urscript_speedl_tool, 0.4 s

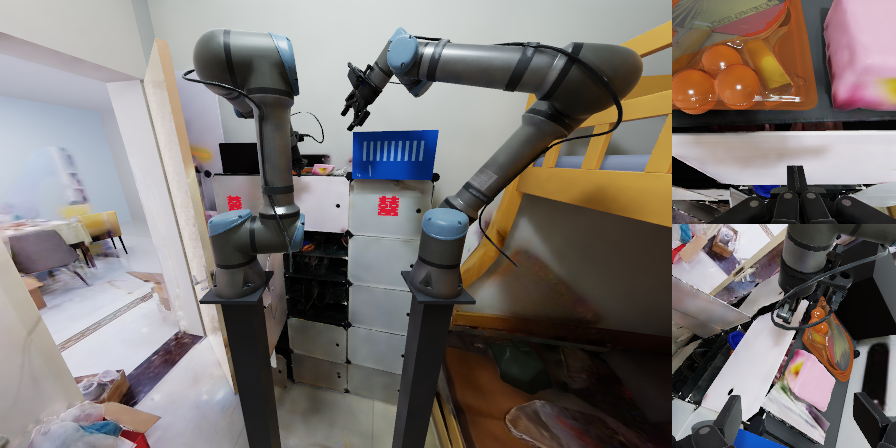R 38 -139 919, -57 67 48, -26 -70 67, 88. L -183 71 1051, 13 77 63, 98 0 -20, 0. Camera 387, 0 30 95, 100 0 0

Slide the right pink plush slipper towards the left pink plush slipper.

speedl(in_tool([0.000, 0.000, 0.000, 0.00, 0.00, 0.00]), a=5) # right
rq_move(1) # right
speedl(in_tool([0.002, -0.019, -0.145, 0.00, 0.02, 0.01]), a=5) # left
rq_move(113) # left
